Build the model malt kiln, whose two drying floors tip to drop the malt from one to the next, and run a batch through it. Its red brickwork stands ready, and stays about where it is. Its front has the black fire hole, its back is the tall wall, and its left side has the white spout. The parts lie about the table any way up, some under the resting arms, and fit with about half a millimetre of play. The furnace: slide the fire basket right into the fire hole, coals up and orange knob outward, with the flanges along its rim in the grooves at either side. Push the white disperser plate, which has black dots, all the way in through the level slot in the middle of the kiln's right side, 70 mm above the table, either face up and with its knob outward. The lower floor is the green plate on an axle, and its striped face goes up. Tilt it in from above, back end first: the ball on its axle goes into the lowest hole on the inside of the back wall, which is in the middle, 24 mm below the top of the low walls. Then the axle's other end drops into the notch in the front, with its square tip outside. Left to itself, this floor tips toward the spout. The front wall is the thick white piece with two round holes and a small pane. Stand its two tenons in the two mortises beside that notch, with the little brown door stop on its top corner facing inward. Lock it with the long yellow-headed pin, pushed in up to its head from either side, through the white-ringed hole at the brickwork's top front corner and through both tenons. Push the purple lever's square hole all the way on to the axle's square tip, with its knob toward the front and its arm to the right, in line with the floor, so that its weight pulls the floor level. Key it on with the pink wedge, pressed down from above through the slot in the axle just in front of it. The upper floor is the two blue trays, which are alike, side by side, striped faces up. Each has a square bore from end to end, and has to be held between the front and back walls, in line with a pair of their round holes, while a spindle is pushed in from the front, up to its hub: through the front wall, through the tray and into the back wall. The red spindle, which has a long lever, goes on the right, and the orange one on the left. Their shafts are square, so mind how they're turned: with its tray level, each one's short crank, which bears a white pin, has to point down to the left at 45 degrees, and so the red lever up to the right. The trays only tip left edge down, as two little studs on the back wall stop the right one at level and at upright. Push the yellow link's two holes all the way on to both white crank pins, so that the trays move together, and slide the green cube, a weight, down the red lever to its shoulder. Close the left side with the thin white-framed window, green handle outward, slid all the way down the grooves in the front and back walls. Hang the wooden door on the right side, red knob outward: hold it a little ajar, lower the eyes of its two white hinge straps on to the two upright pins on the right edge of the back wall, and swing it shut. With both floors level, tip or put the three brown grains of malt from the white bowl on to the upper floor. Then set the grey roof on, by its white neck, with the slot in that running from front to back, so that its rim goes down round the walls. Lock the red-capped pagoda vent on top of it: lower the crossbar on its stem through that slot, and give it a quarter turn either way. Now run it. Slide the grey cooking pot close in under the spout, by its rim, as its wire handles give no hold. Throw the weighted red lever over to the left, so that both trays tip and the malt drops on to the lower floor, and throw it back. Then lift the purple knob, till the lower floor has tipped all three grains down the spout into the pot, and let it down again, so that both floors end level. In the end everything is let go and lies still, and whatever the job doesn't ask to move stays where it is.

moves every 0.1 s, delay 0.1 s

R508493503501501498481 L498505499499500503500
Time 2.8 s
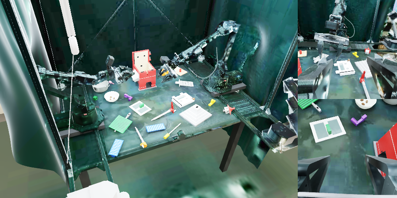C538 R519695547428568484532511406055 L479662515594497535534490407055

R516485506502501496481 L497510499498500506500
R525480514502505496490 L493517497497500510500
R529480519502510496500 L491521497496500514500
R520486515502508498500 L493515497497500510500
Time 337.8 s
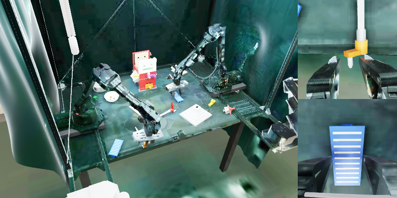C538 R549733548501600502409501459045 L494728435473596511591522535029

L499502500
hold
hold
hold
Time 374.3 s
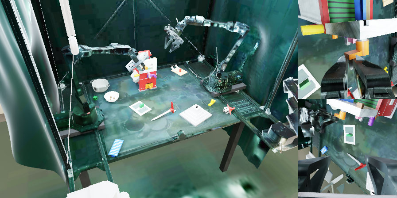C538 R534655570445575464441435453054 L494685557541583538580448528007

R525505485502494498500
R524507485502493498500
R529511484502493498500
R534511481502492498500
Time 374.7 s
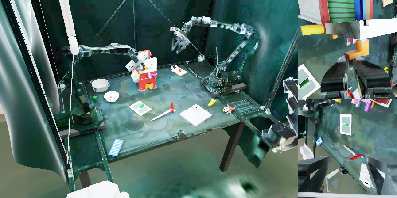C538 R544656564448577462444436447054 L494685557541583538580448528007

R523509486501494498500
R522512487502494498500
R524516487502494497500
R525516486502493497500
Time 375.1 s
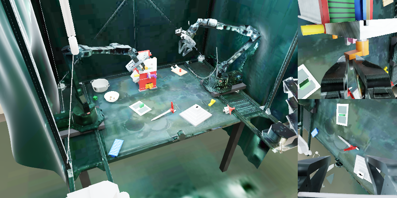C538 R554658559451578461447438442054 L494685557541583538580448528007

R521515488502494497500
R514512492501496498500
R511510493501497498500
R509509494501497498500
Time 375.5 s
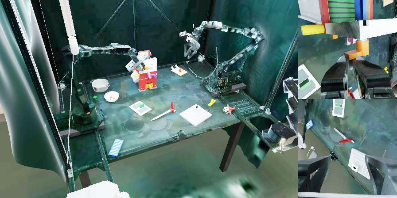C538 R561661556453579460450439439054 L494685557541583538580448528007

R509509494500497497500
R507509494500497497500
R506508495500498497500
R506508495500498497500
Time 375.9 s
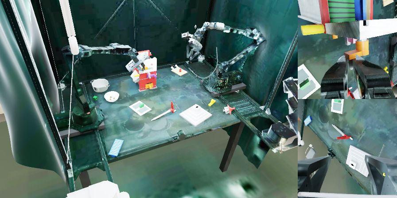C538 R564662555454579459452440437054 L494685557541583538580448528007

R506508495500498497500
R505508496500498497500
R503507497500499497500
R500507498500499497500
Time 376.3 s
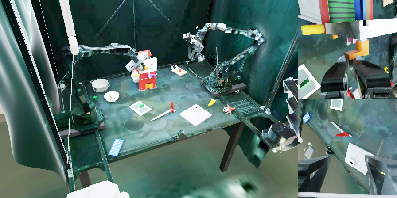C538 R566662554455579459452440436054 L494685557541583538580448528007

R499506499
R498506499
R498506499
R498505499
R499505499
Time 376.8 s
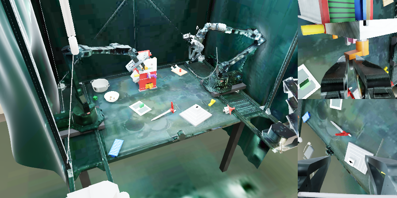C538 R566663553456580459452440436054 L494685557541583538580448528007

R499503499
hold
hold
hold
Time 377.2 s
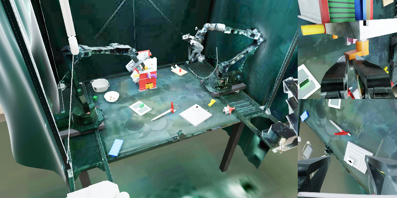C538 R566664553457580459452441435054 L494685557541583538580448528007

hold
L501501498501499501494
L503501497503498502494
L503501496503499502494
L502501497
